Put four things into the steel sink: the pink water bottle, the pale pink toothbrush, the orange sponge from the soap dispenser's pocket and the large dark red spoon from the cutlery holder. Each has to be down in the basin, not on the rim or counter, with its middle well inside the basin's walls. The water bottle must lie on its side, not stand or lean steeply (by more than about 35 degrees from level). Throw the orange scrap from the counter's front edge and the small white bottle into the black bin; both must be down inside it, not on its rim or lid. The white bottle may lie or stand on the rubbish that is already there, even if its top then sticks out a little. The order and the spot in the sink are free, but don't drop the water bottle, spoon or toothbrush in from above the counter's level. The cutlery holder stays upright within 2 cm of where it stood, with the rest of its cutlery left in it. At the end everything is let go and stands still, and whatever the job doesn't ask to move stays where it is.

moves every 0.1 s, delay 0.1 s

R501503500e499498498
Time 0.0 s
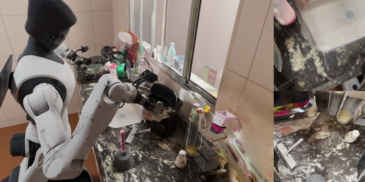C529 R522618441568558546556500417121e437633370 L411645612583556495496497400121e315650564

R505511498498499502500e495492494
R509523495496498504500e491482488
R513535490494497505500e487473483
R515546485493497507500e486464482
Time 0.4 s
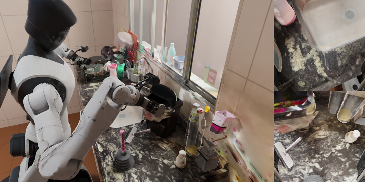C529 R525623441565560547559499419121e435628368 L411645612583556495496497400121e315650564

R515553480494498509500e487456483
R514555475494499509500e490448487
R514555469494501509500e494443493
R513551465495502509500e500441500
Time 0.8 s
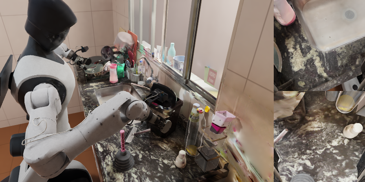C529 R531642434556569546562501422121e431611362 L411645612583556495496497400121e315650564

R514542460495503507500e505443507
R515533460496504504500e509446514
R516525462496505502500e513451519
R516516466496504501500e515459521
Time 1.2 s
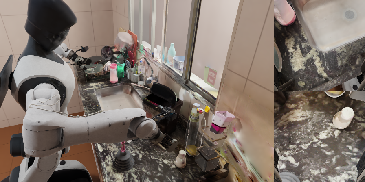C529 R537657421553573543559504420121e433590365 L411645612583556495496497400121e315650564

R515509473496503499500e515468521
R513505480496503499500e512477518
R507502488e508486512
R503501495e503494505
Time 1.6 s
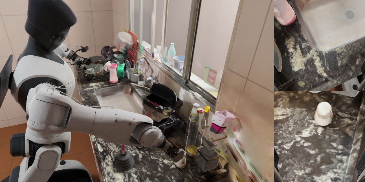C529 R542660412555574538556501417121e437578372 L411645612583556495496497400121e315650564

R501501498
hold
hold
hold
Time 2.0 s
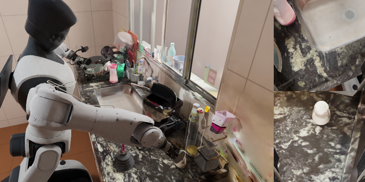C529 R543660411555575537556500417121e439577373 L411645612583556495496497400121e315650564

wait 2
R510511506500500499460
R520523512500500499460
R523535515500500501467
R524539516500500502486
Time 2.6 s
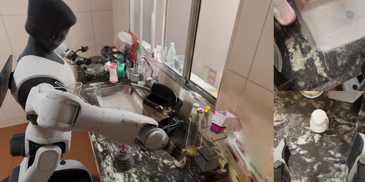C529 R548665415556573538556500417086e444580376 L411645612583556495496497400121e315650564

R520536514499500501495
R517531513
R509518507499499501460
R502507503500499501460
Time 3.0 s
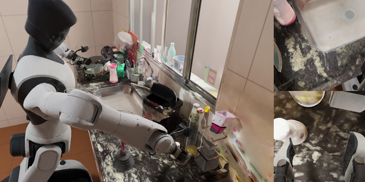C529 R556677420556574537556500417070e456585384 L411645612583556495496497400121e315650564

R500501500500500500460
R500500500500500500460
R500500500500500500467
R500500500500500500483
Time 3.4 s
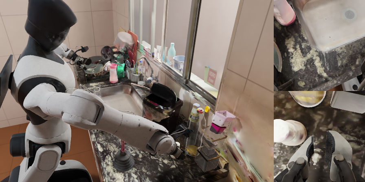C529 R557678420555574538556500417009e457586385 L411645612583556495496497400121e315650564

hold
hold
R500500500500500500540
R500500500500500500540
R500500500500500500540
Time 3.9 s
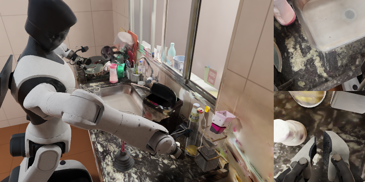C529 R557678420555574538556500417019e457586385 L411645612583556495496497400121e315650564

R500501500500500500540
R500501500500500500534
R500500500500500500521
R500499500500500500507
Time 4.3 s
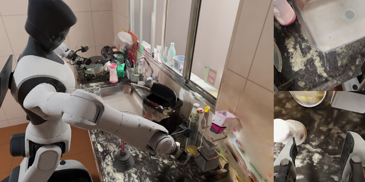C529 R557678420555574538556500417071e457586385 L411645612583556495496497400121e315650564

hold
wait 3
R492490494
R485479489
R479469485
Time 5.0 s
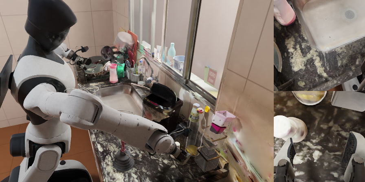C529 R555676419555575538556500417075e454585383 L411645612583556495496497400121e315650564

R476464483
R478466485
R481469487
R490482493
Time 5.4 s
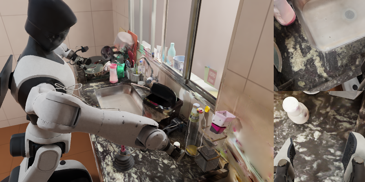C529 R545663412555575537556500417075e442580374 L411645612583556495496497400121e315650564

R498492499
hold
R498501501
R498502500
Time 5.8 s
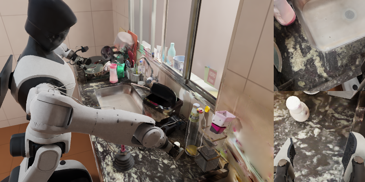C529 R544660411556574538556500417075e438579372 L411645612583556495496497400121e315650564

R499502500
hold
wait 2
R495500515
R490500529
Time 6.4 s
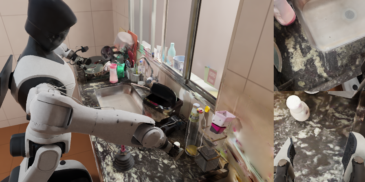C529 R543660412556574537556500417075e438579372 L411645612583556495496497400121e315650564

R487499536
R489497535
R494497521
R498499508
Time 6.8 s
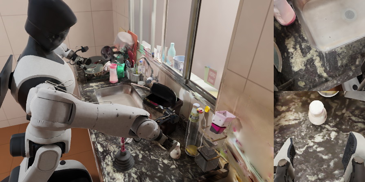C529 R539660424555574538556501417075e439577373 L411645612583556495496497400121e315650564

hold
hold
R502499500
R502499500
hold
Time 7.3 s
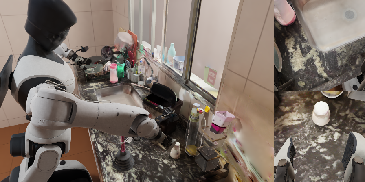C529 R539661425555574538556501417075e440577373 L411645612583556495496497400121e315650564

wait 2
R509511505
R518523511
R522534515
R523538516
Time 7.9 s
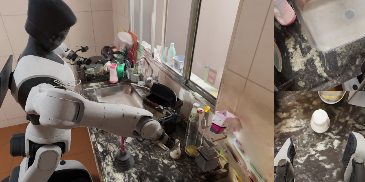C529 R544665428556573538556500417075e445579377 L411645612583556495496497400121e315650564

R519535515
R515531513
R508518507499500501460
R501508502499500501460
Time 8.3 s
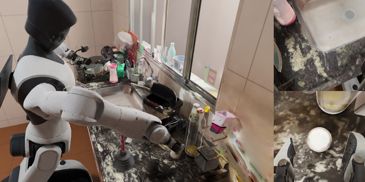C529 R552677433556574538556500417069e456583385 L411645612583556495496497400121e315650564

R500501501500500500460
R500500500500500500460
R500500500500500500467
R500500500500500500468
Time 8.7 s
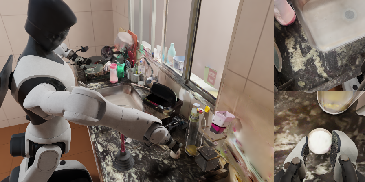C529 R552678434555574537556500417032e457584386 L411645612583556495496497400121e315650564

R500500500500500500468
R499488499
R498476498
R497456500
R495445501
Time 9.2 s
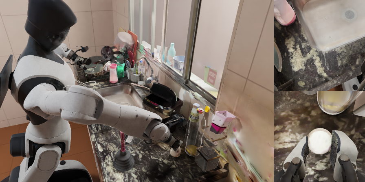C529 R552672433555575537556500417032e455581385 L411645612583556495496497400121e315650564

R495437506501499499490
R494435510
R493435514501498498490
R493435516501497498490
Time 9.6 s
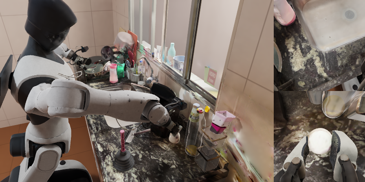C529 R549649435554575538556501417032e447573382 L411645612583556495496497400121e315650564

R493438516
R493440516500498498490
R495453511
R497465508
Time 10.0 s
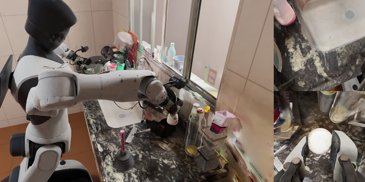C529 R545626442554575540559501419032e441566383 L411645612583556495496497400121e315650564

R499483503
R500493501
hold
hold
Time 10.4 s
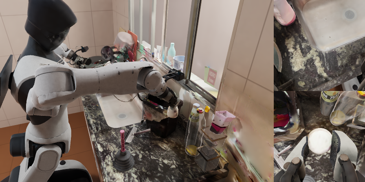C529 R545620443554574540559500419032e439563384 L411645612583556495496497400121e315650564

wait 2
R492495512500499501490
R484491525
R473482544500497499490
R465478554500496499490
R465478557500496499490
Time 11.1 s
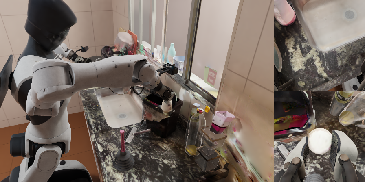C529 R537616455553575540559501420032e438559386 L411645612583556495496497400121e315650564

R468482554499497499490
R478499551499497499490
R488514549
R496532541
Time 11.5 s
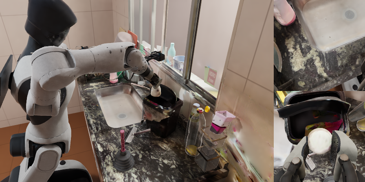C529 R527611476553573542562501421032e438553394 L411645612583556495496497400121e315650564

R500539537
R500546522
R498550510
R498546502
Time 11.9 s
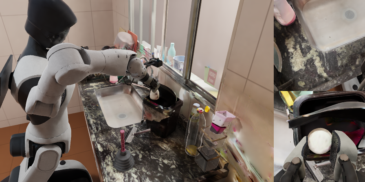C529 R527626488553573543562500422032e445554403 L411645612583556495496497400121e315650564

R498540500
R499522500500500501520
R498509500500500501520
R500501500500500500517
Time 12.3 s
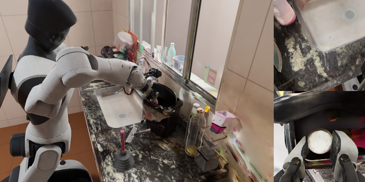C529 R527638488552574542563500422040e450557404 L411645612583556495496497400121e315650564

R500500500500500500505
hold
hold
hold
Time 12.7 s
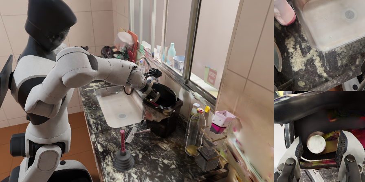C529 R527638488552574542563500422051e450557404 L411645612583556495496497400121e315650564

R497488498 L513496504501495496500
R493476496 L526492508503491493500
R484474497500501500500 L544485510505486487500e518518497
R476481498499502502500 L556480514505482483500e528523496
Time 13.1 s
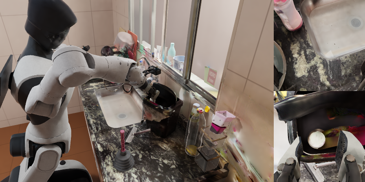C529 R525633487552575541562500422051e447556403 L418643616586550506507500400121e320655564

R463498502497503504500 L561481512505483484500
R455509506496504505500 L564478512506483484500
R446518507495503506500 L565478510505485484500
R444520506495504506500 L565478510505486485500
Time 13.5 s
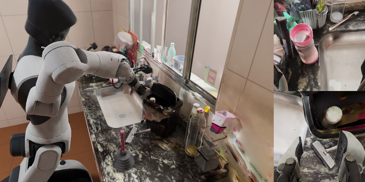C529 R509633487549580535557501418051e442552402 L442635624589528536536504407121e335664564

R453515496496504505500 L563480511504488487500
R463508486497504503500 L563480510504489488500
R480497472499505501500 L549485508503492491500
R491490463500505499500 L536489503502495494500
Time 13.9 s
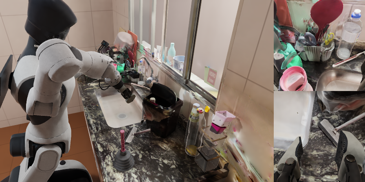C529 R492639484546585527551500414051e437551400 L466627630584509554554501416121e354668569

R506481450501506497500 L518494502501497497500
R513477443502505496500 L507498498
R517473440504506495500 L501499500
R516473439504506495500e451521459
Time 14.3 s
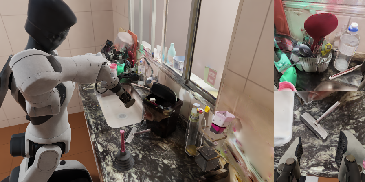C529 R494632463551583524545498410051e424554384 L472625631582505557557500418121e361669570

R517473440504506495500e452521468
R518473439504507494500
R518472440504506494500
R517473441504506495500
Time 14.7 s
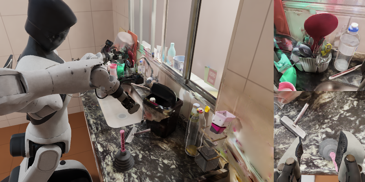C529 R500622438558578523538499408051e406562371 L473625631582505557557500418121e361669570

R514478453503506496500
R510484465501504497500
R505492482
R502497492
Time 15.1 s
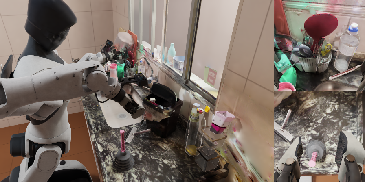C529 R505615422563575522533500406051e397567368 L473625631582505557557500418121e361669570

R500499498
hold
hold
L509504506
L519509513
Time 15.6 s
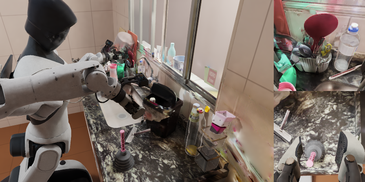C529 R505615421563575522533500406051e397567368 L473625631582505557557500418121e362668570

L528513519
L533513522
L532509522
L529504520
